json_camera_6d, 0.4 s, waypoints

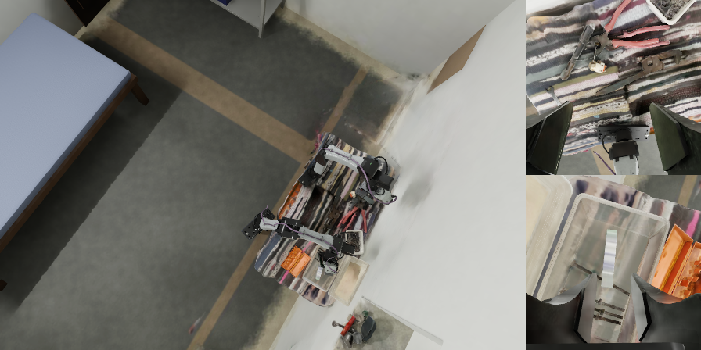R 327 491 1596, -19 90 40, -98 -21 -1, 38. L 531 86 1512, 33 56 76, -74 65 -17, 87. Camera 1806, 0 -23 -97
{"right": {"position": [0.327, 0.491, 1.596], "rotation": [-0.072, 0.392, -0.917, -0.979, -0.206, -0.011], "gripper": 0.038}, "left": {"position": [0.531, 0.086, 1.512], "rotation": [0.592, 0.509, -0.625, -0.738, 0.655, -0.165], "gripper": 0.087}}

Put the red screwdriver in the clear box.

{"right": {"position": [0.336, 0.504, 1.510], "rotation": [0.217, 0.367, -0.904, -0.957, 0.261, -0.123], "gripper": 0.038}, "left": {"position": [0.531, 0.086, 1.512], "rotation": [0.592, 0.509, -0.625, -0.738, 0.655, -0.165], "gripper": 0.087}}
